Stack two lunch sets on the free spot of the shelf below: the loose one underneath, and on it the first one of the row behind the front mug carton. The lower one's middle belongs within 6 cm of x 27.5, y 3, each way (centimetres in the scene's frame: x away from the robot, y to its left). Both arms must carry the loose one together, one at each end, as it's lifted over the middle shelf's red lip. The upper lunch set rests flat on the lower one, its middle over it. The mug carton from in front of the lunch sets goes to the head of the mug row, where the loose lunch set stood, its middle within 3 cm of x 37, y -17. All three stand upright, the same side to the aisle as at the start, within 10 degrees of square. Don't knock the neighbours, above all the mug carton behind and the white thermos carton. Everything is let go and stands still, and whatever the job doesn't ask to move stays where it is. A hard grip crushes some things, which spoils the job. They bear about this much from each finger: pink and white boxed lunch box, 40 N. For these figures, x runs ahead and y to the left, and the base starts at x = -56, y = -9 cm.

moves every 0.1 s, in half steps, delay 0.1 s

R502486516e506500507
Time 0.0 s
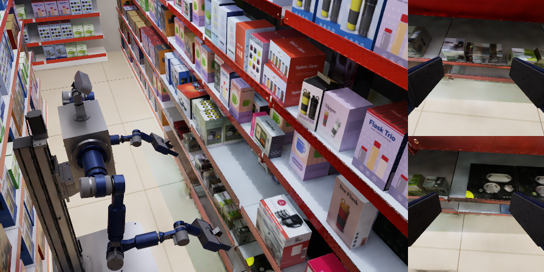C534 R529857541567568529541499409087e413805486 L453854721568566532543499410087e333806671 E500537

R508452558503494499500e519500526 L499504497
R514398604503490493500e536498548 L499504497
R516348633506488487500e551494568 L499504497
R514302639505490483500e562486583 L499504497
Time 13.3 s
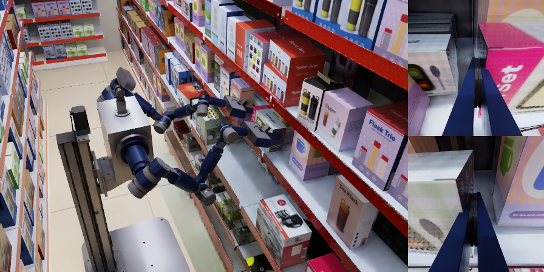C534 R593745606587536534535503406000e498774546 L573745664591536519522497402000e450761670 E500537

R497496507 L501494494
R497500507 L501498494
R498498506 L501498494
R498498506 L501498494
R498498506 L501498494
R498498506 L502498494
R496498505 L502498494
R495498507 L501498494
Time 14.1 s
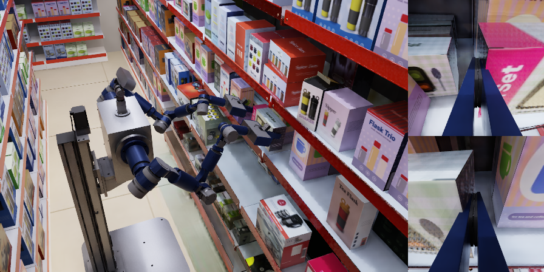C534 R593744606587536534535503406000e498773547 L573744664591536519522497402000e450761670 E500537

R497498507 L501496494
R497498507 L501498494
R498498506 L501498494
R498498506 L501498494
R497498507 L501498494
R486498503 L489498491
R476498500 L477498488
R473498501502496501500 L475498487
R475500502 L477500488498500499500
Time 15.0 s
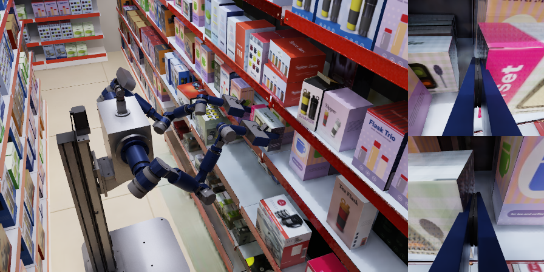C534 R591744605587536534535503406000e498774547 L571744663591536519522497402000e450762670 E500537

R475500502 L476500490
R473500501500496500500 L474498489500498500500
R471498501 L475498487
R472498499503496499500 L473500486
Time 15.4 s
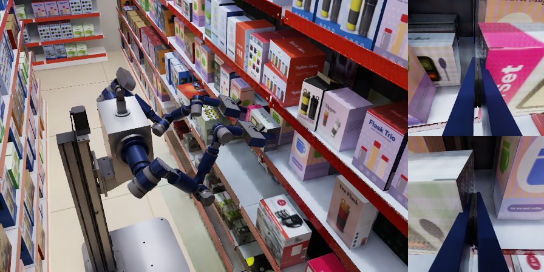C534 R586744604586537535536504407000e496776546 L565744662591536521523497403000e448765669 E500537

R473498501 L473500486498500499500
R473500501500496500500 L473500486
R471500501 L472498488
R481500503 L484498491
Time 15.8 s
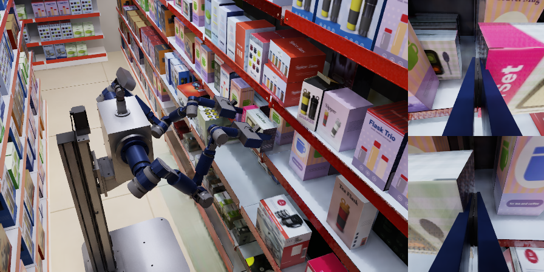C534 R580744603586536536538503408000e494778545 L559744660591536522524497403000e446768668 E500537

R483498504 L487500490498500499500
R476498500502496501500 L479500489
R471498501 L472498488498498499500
R473500501500496500500 L472498488
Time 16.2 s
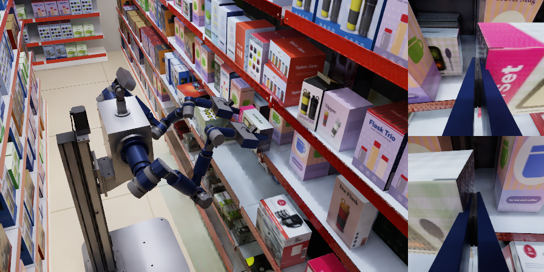C534 R576744602585536537539503408000e493779545 L555744659591536523525497403000e445770667 E500537

R473500501 L473500486
R472498499500496500500 L473500486500500500500
R473498501 L477500488
R474504504502496501500 L478504490498500499500
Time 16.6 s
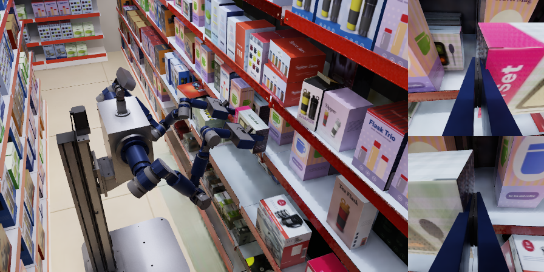C534 R572744601585536538540503408000e492780545 L549744657590536524527497404000e443772665 E500537

R473508506 L475508493e485518480
R473510508 L474510495498500499500e484518478
R473510508500496500500 L475510493497498501500
R478506506 L482508492
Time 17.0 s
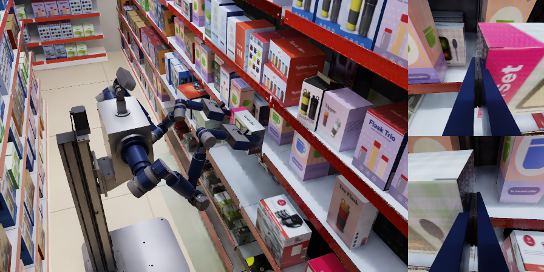C534 R567746601584536539541503409000e489782544 L543745657590536525528497404000e441776663 E500537

R486512511 L490512498
R490520518 L495520507
R489524521 L496524509e476524494
R489524519 L494524508e476526490
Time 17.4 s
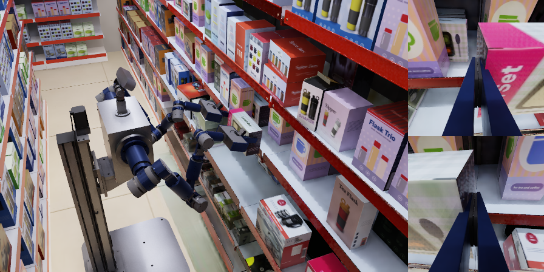C534 R564748603584536540541503409000e487785543 L541748659590536526529497404000e438778663 E500537

R489522519 L495524507
R491516516 L497516503
R493516517 L498516506
R492520518 L497520507
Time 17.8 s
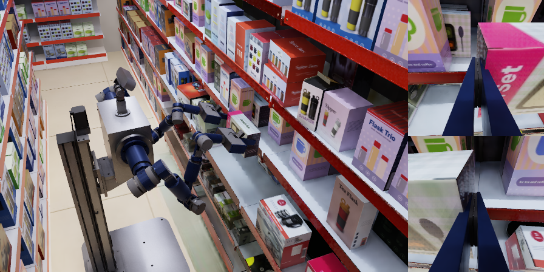C534 R563753605584536540541503409000e484787542 L540753661590536526529497404000e434783663 E500537

R491524520 L497524507e475522493
R491524520 L496524509e474522489
R491522520 L497524507
R491522520 L497524507
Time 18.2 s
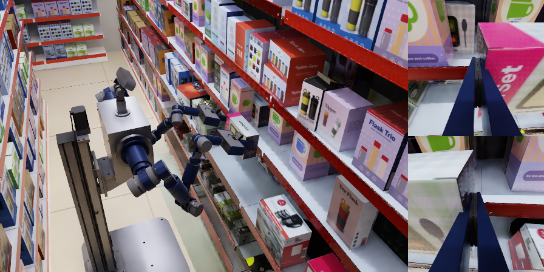C534 R562758608584536540541503409000e481789541 L538758664590536526529496404000e430786663 E500537

R491524520 L496524509
R492518518 L498520506
R493518517 L498520506e478514495
R492520518 L497522507e476516494
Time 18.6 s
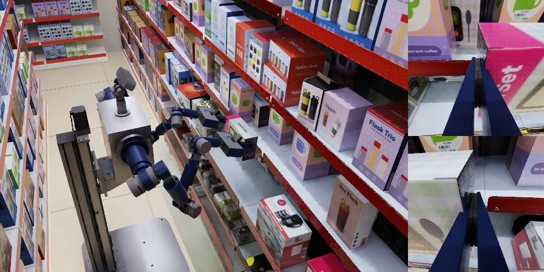C534 R561762610584536540541503409000e479791540 L538762666589537526529497404000e427789665 E500537

R491522520 L497524507
R491522520 L497524507
R491522520 L496524509
R491522520 L496524509
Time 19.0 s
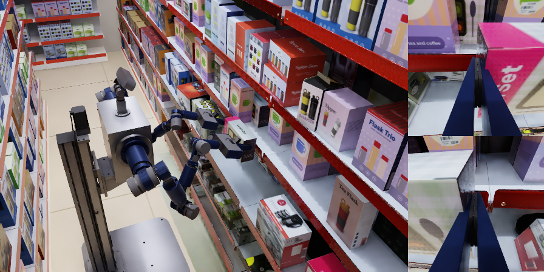C534 R560768614584536540541503409000e476792539 L536767670590536526529497404000e422793665 E500537

R491522520 L496524509
R493520517 L498520506e479512498
R493520517 L498520506e480512496
R491520520 L497522507
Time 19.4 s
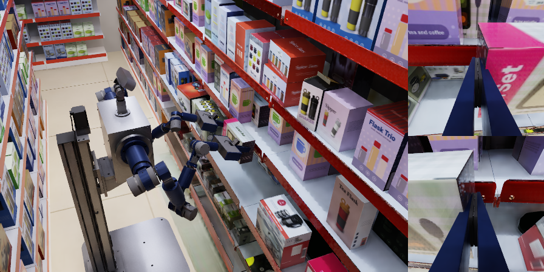C534 R559772616584536540541503409000e474793538 L535772672590536526529497404000e418795667 E500537

R491522520 L496524509
R491522520 L496524509
R491522520 L497524507
R491522520 L497524507
